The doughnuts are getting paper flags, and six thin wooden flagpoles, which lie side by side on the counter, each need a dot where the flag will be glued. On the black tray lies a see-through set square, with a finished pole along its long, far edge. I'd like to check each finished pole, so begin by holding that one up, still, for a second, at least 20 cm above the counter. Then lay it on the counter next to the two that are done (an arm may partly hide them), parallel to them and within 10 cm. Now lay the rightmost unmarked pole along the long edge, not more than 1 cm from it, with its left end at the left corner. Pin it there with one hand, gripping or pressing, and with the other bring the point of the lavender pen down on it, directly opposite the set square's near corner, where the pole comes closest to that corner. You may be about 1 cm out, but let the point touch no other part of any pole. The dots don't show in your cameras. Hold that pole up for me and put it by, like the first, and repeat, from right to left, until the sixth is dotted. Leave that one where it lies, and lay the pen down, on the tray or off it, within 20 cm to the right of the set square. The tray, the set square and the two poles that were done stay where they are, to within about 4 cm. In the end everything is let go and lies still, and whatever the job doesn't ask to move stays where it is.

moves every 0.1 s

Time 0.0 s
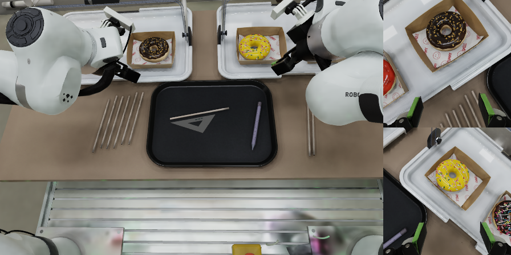C564 R550649374481585549575480563088e601539252 L441658373517589542585508449087e397540256

R488504493497492498490
R476509486495483495490
R464511481492477494479
R462512481491474494487
R460513480490474494476
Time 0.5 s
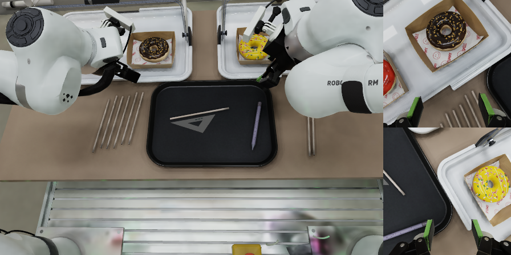C564 R534655364476592530544483588065e601539257 L441658373517589542585508449087e397540256

R461513480490474494486
R462513480491474493473
R461512480491474493483
R465510483492477494477
R469510485492479495484
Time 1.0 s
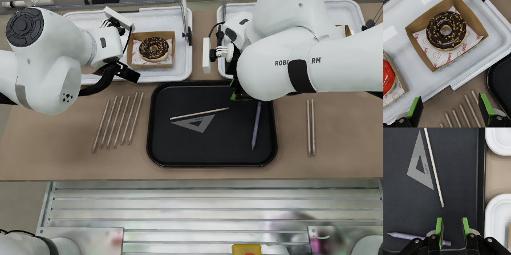C564 R515662353480598504496495600031e591541267 L441658373517589542585508449087e397540256

R478506490495485496488
R484504492496490497500
R493501496499495499500
hold
hold
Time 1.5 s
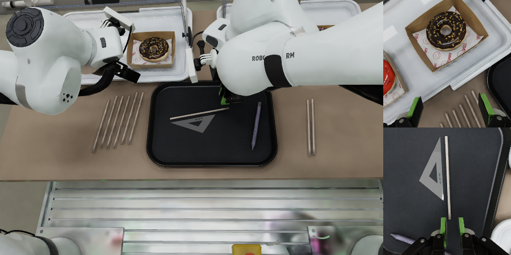C564 R509664351483598497484500599022e586543271 L441658373517589542585508449087e397540256

hold
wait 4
R502513499
R503525498499499500500
R502529499
R500522501
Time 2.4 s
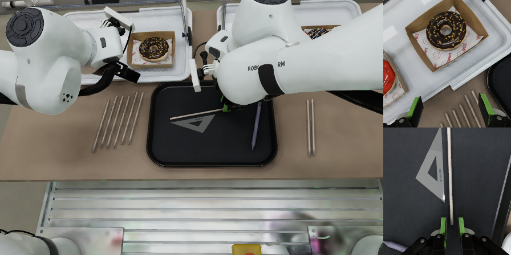C564 R510673350483598496483501599022e584544273 L441658373517589542585508449087e397540256

R499512500
R500509499
R499506501
R499504501
R499504500
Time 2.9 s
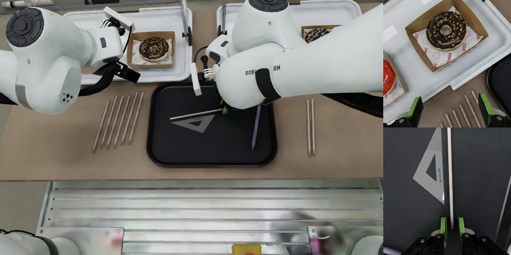C564 R510675350483598496483501599022e583545275 L441658373517589542585508449087e397540256

R499504500
R499504500
R500504500
R500504500
R500504500
R500504500
R500504500
R500504500
R500504500
R500504500
R500504500
R500504500
R500504500
R500504500
R500504500
R500504500
R500504500
R500504500
R500504500
R500504500
R500504500
R500504500
R500504500
R500504500
R500504500
R500504500500500500478
R500504500500500500478
R500504499500499499480
R500504497499499499491
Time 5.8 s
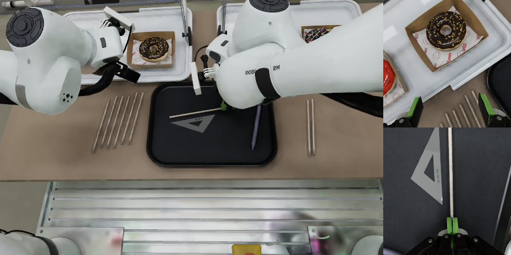C564 R510675350482598497483500599004e583545275 L441658373517589542585508449087e397540256

R500500500500500500500
hold
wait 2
R506486499500501500497 L516499495499513500495
R512473497500503500497 L531498490498527501495
R525460491500515500497 L543497487496534500490
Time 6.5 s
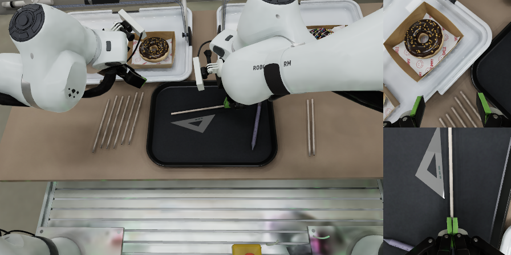C564 R513669349481598498490500599004e588543270 L450658370526590535568508427081e395540258

R535459486500526500497 L542496489497535500493
R542465483501529499497 L543497489497536500489
R542468482500530499497 L543498488497536501494
R542469482500530499497 L543498488498536502490
R542468482501529499497 L543498488498536502494
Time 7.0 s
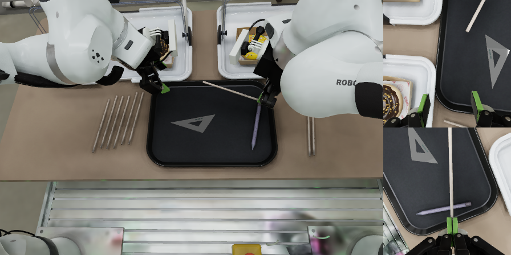C564 R534651341483598507544501590004e608540246 L473656362537592508506506400065e398541266

R543468482501529499497 L543500488498535502489
R542468481500530499497 L542500489498535502494
R542469482500530499497 L543501489499536502489
R542469482501529499497 L543501488499536502494
R543469482501529499497 L543502489500536503488
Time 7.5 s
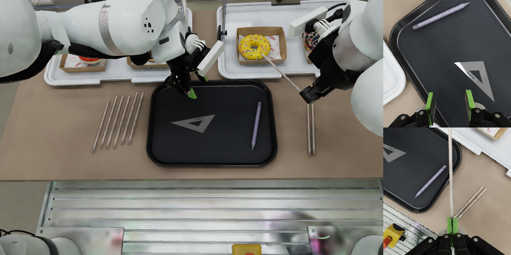C564 R556635331490598515586501551004e618548218 L495657354529594483440504420050e415545275

R543469481500530499497 L542502489500536503494
R540470482500529499497 L542503489501535503488
R538471483500527499497 L541503489501535502494
R529477487500520499497 L541504489502536502489
R522483490500514499497 L541504490502536502494
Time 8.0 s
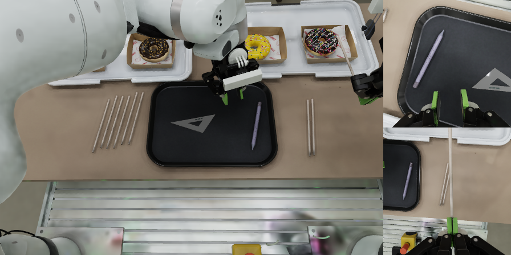C564 R575622323499598517600500506004e616560198 L517660347509596473403502477034e433555282

R510492496500507500497 L540505490502534502490
R504496499 L538505491502532502495
L528503494502525502493
L520501496501517501500
L508499499500508500500
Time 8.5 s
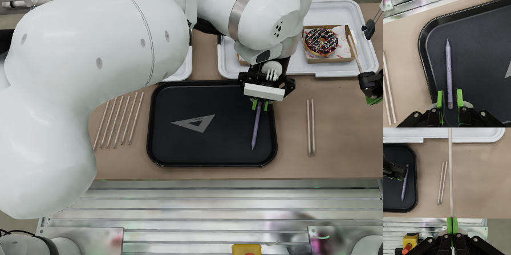C564 R576621322499598517600500503004e615562196 L532662342494597475403500522023e445566286

L502499500
hold
hold
hold
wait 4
L499513501
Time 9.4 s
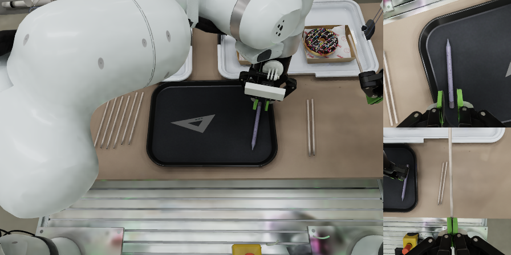C564 R576621322499598517600500503004e615562196 L532662342494597475403500523023e446567286

L499526502
L500531503
L501524502
L501512500
L501509500
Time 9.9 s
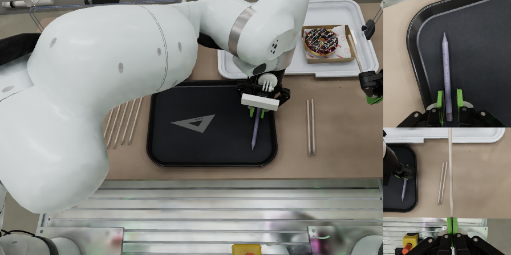C564 R576621322499598517600500503004e615562196 L532674343493597475403499523023e447570288

L501507500
L501504501e497502507
L501502501e496501507
hold
hold
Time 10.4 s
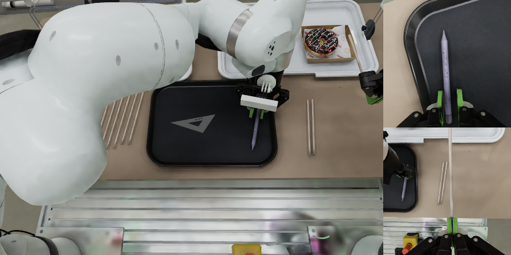C564 R576621322499598518600500503004e615562196 L532675343494597475403500523023e447570290

L501501499
hold
hold
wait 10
L500500500500501500476
L500500500500501500476
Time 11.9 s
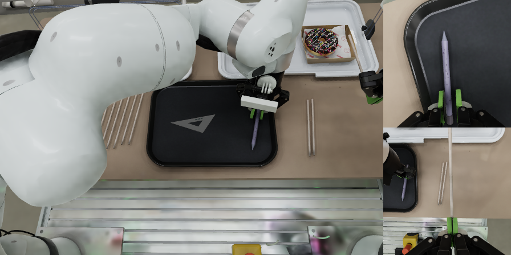C564 R576621322499598518600500503004e615562196 L532676343494597475403500524015e447570290

L500499500500500500480
L500499500500500500489
L500499500500500500491
L500500499500500500491
L500500499500500500491
L499483500
L497466500
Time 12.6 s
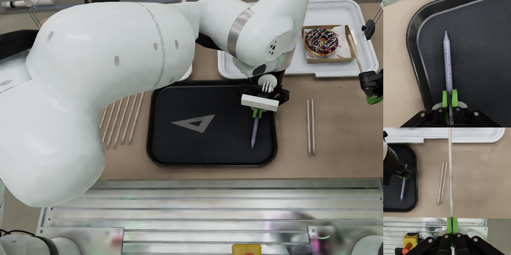C564 R576621322499598518600500503004e615562197 L532671343494597475403500524009e445568288

L485452498504483504491
L475454497508465507491
R493514497498502500497 L461469493509461508491
R486529495496504500497 L451481492508461508491
R475547494494506500497 L445494493506462510491
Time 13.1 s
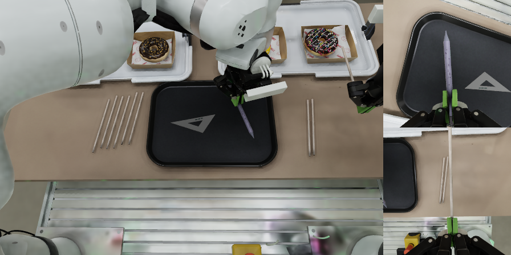C564 R573629320500599513600500498004e615559199 L514653342494598483409488459009e430552278

R471553495493507500497 L446498491505462510491
R472558494492507500497 L447499491503462511491
R475559495492508501497 L446499492502461511491
R482557497495506501497 L445498492500461511491
R487554499497503501497 L446497491499462511491
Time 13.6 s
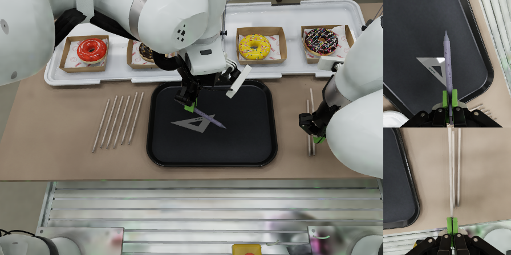C564 R561659317501600500599499486004e608548215 L484652338487597479466475409009e414544272

R493542500 L446497491496462511491
R496533501 L447497492495462510491
R498521502 L448498491494461509491
R499516500 L448498490493461508491
R499511500 L447497490491461506491
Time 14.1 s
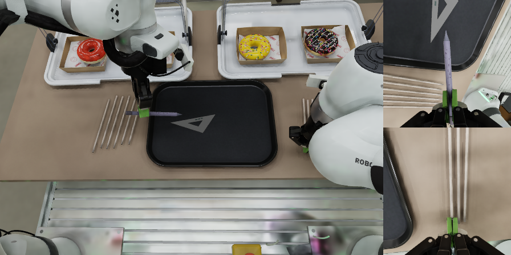C564 R560673317500600500599500486004e604543226 L456651334493591459542465416009e401541268

R499509500 L447497492490461505491
R499505500500500500514 L448497491490462504491
R499502500500500500511 L450497491490462503491
R499501500500500500509 L450497490489461500491
L448497491489461499491e481499479
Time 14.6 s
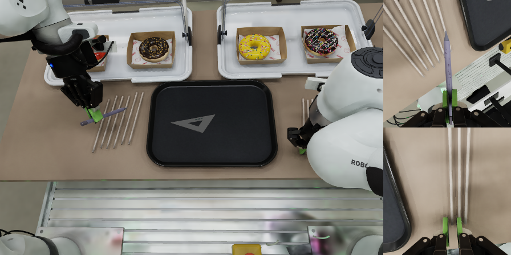C564 R560675317500600500599500486015e603542228 L427649330525581447587457476009e387540261

L449498492490462498491e484500477
L453497493490463497491
L464498493494478497491
L472499495498492498491
Re495501497 L490499499
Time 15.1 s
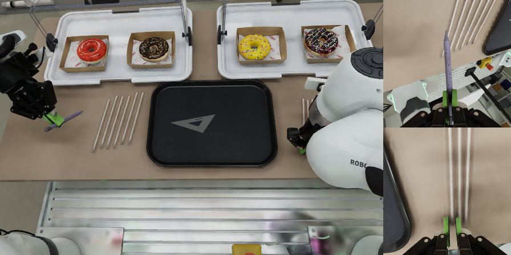C564 R560675317500600500599500486014e603542228 L407648327550573455586454520009e381541253

Re495501497 L496500500
hold
hold
hold
hold
